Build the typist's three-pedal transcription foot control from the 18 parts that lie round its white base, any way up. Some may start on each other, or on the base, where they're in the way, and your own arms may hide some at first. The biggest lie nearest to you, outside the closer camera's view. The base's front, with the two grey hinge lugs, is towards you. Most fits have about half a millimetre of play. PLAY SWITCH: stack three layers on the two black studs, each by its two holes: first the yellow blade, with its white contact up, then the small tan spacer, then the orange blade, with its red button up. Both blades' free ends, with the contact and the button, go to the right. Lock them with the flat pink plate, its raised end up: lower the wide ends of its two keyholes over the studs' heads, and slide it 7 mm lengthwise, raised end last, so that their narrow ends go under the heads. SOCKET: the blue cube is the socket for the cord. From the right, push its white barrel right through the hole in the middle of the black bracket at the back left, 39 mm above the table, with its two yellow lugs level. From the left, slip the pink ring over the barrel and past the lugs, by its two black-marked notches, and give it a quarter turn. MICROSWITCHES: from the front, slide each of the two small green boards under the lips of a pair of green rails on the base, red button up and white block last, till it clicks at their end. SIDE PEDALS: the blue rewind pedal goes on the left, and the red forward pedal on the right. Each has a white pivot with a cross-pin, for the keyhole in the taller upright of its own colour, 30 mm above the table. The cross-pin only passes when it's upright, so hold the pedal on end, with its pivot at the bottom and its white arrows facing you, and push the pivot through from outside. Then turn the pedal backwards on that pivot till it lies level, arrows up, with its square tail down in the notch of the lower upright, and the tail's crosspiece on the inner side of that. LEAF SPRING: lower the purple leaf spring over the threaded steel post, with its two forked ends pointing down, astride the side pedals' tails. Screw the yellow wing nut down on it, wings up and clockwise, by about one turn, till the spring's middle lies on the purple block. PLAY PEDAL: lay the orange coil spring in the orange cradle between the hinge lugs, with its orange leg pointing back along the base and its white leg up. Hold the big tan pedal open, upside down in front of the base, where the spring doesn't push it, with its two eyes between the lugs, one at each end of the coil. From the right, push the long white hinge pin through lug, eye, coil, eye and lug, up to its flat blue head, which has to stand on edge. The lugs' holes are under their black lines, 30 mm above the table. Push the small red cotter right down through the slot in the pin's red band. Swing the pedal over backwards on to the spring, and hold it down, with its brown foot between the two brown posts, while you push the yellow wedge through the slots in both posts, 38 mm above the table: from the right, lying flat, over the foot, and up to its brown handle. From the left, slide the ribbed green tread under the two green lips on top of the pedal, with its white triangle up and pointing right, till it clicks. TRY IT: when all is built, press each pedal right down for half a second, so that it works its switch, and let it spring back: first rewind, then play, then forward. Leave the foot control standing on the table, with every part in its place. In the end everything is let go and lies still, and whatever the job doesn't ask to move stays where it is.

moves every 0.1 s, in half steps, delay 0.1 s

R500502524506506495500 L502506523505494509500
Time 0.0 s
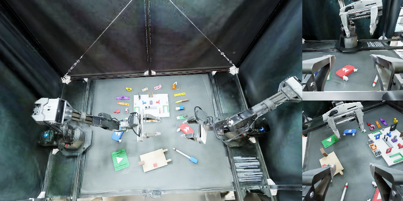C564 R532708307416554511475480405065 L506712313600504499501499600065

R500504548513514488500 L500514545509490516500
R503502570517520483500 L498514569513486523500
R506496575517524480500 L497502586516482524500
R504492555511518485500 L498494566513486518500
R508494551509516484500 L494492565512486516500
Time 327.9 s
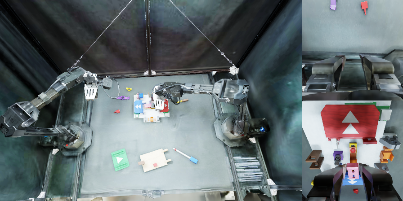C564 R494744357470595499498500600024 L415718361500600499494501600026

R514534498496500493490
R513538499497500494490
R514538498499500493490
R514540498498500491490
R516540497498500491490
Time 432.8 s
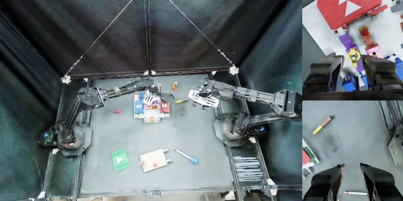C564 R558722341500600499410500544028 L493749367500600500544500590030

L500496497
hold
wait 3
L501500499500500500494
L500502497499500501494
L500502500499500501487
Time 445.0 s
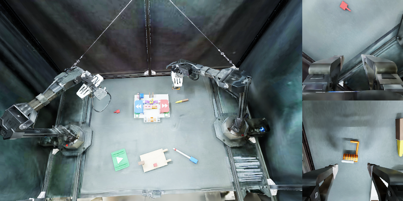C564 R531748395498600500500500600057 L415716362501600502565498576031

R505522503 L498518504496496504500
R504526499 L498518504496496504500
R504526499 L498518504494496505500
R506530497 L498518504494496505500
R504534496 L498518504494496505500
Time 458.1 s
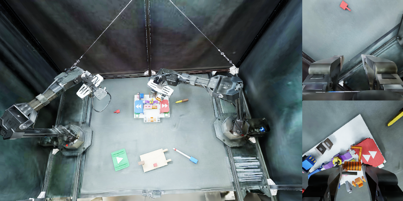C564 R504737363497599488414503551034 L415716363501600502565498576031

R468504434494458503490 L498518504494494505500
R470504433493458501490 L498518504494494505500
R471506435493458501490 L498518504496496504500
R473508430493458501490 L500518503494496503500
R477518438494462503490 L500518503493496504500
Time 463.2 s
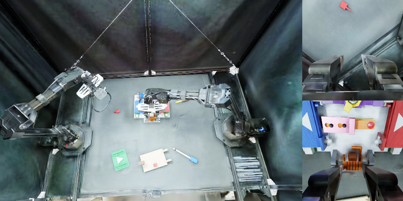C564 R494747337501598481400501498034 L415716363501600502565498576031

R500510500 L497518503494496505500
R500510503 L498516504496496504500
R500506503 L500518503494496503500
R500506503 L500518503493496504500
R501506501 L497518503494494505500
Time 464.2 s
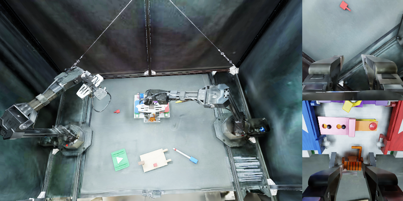C564 R494750337501598482400500498034 L415716363501600502565498576031

R501508504 L500518503493496504500
R500500500 L500518503494496503500
R500500500 L498518504494494505500
R501498501 L498518504494494505500
L498518504494496505500
R501498501500500500514 L524518508494496500500
R501498501500500500507 L549518513495496497500
R501482504 L573516515495498491500
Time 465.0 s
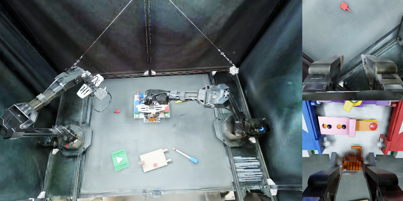C564 R494750337501598482400500497038 L417716363502600501565498576031

R500466508 L586514515496498490500
R495456510 L586514515496498490500
R503434516 L587514511496498490500
R514416522503502506500 L589516506493498490500
R521406527505502506500 L590518505493498490500
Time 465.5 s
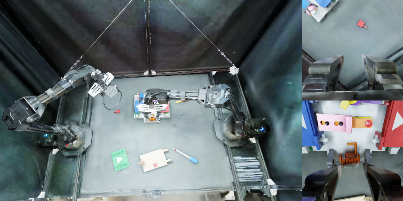C564 R496746336504598481400503496041 L434716365512599501565491575031

R537410526505502506500 L591520502493498490500
R551420521507502505500 L592520498493496490500
R558424520508500506500 L591520494493498490500
R564430518508500506500 L591520491492498491500
R568438517507502505500 L590522489492496491500
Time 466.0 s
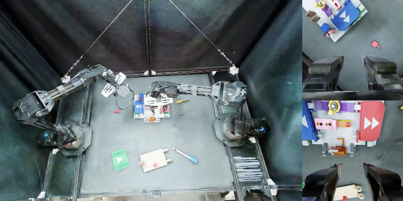C564 R505730340502599484400501496041 L452717364522598499565487575031

R570442515507502502500 L590522487492496491500
R571448514507502502500 L590524484492496491500
R574452511507502502500 L589524480491496490500
R576454510508502503500 L586526479491496490500
R580460509508502503500 L586524477492496491500
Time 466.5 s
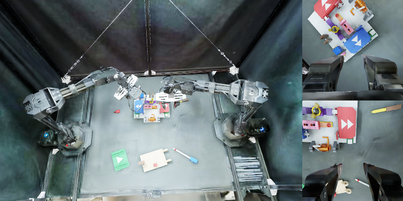C564 R520720341501599488400501496041 L471718359530595495564483575031

R582464507507502502500 L586524474491496492500
R580470506508502500500 L585526469491496492500
R582476505507500499500 L583528466489496491500
R583480503507502499500 L581528465489494491500
R584484500507502499500 L580528463489494494500
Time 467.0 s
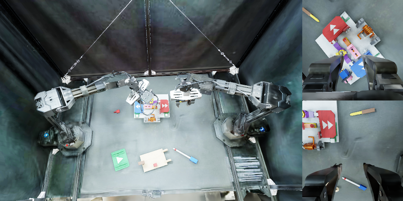C564 R538714341500600494400500496041 L488720352538592491562482576031

R582496499507502499500 L577528460489496494500
R582506499507502499500 L579528459488496492500
R579510499507502499500 L577528458488494492500
R555522502 L575530455489494494500
R532534503 L574530450489494494500
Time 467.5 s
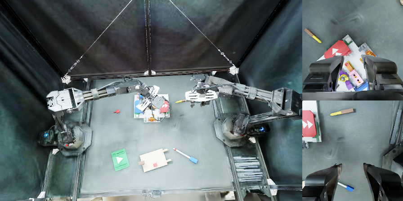C564 R555713340500600498400500497041 L503723343545588485560483578031

R520542504 L571532450489496494500
R510536505 L568532447488496492500
R507530505 L567530446486494494500
R504526504 L565532447488494495500
R503518506 L564532443488494495500
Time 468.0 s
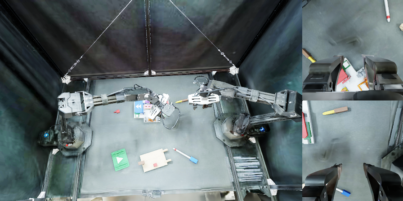C564 R559720340499600499400499497041 L517727331550584480559484579031

R501510507 L560532441488494495500
R503506506 L557534441486494496500
R501506504 L557534438486494496500
R500504506 L556534437486494496500
R500504506 L552532438488494495500
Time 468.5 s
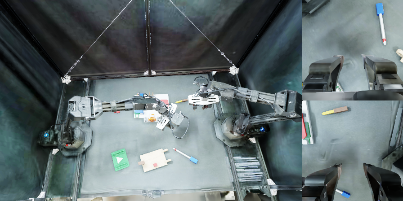C564 R559721340499600499400499497041 L529731318554580474557488581031

R501504504 L549534435488494495500
R501504504 L548534433486494496500
R501504504 L545534436486494496500
R501504504 L542538433486494496500
R501504504 L541538431486494496500
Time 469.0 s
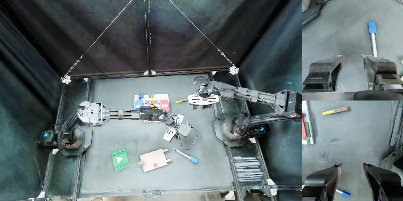C564 R559721340499600499400499497041 L538736302558575468555493583031

R501504504 L538536431486494499500
R501504504 L530538438489494499500
L524538449489494499500
L521536460492494500500
L520532471492494500500
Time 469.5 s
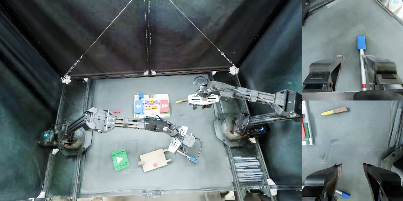C564 R559721340500600499400500497041 L544741288560571463554498584031

L512532481494496500500
L508532488
L506532495
L505532493
L502532496
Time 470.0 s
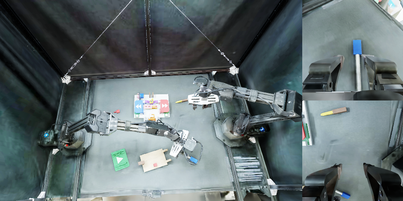C564 R559722341500600499400500498041 L546745284561569462553499585031

L502530496
L501532499
L499534499
L499530501
L497528500
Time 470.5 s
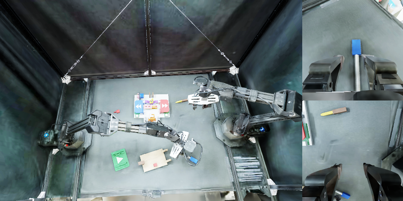C564 R559722341500600499400500498041 L546747283561569462553499585031

L499524501
L499524501
L499524501
L499524501
L500522503
L500522503
L499516501
L499514501
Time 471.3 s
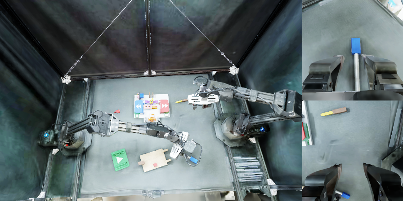C564 R559722341500600499400500498041 L546748283561570462553499585031

L499514501
L499514501
L500512500
L500512500
L500512500
L500512503
L500514503
L500508503
L501506501
L500506500
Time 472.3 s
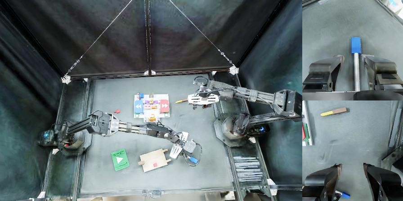C564 R559722341500600499400500498041 L546749283561570462553500585031

L500506500
L500506503
L500506500
L500506500
L500506500
L500512497
L500516497497498503500
L497518494
L496520490
L497516494
L497516494500498503500
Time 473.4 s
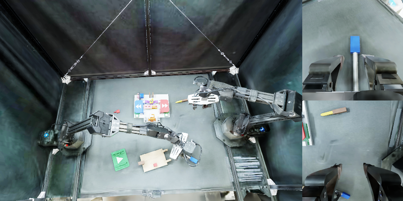C564 R559722341500600499400500498041 L546752282561570462552501585031

L497520497
L499522499
L499524499
L497520500
L499518499
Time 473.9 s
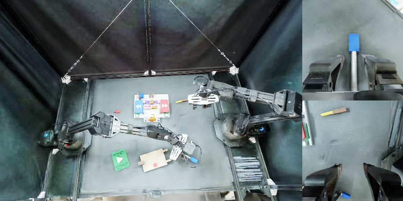C564 R559722341500600499400500498041 L546754282560570462552501586031

L499520499
L499516499
L499514499
L499514499
L499516501
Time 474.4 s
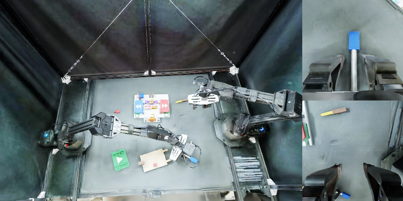C564 R559722341500600499400500498041 L546757282560570462552502586031

L499516501
L499516501
L499514501
L497514500
L496518501
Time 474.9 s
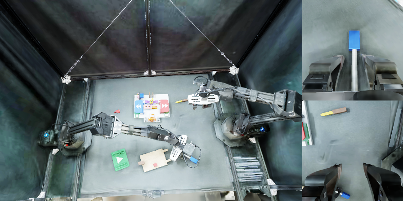C564 R559722341500600499400500498041 L546758281561570462552501586031

L496518501
L496518501
L496518501
L494518500
L500500500500500500500
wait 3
L500502500
L500504500
L500504500500500500468
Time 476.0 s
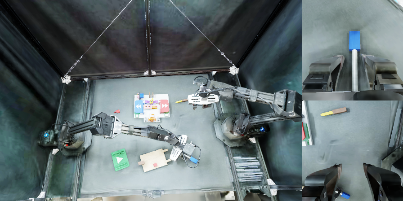C564 R559722341500600499400500498041 L546758281561569462551501586031

L500504500500500500468
L500504500500500500482
L499504501500500500491
L499504501500500500491
L500504500500500500491
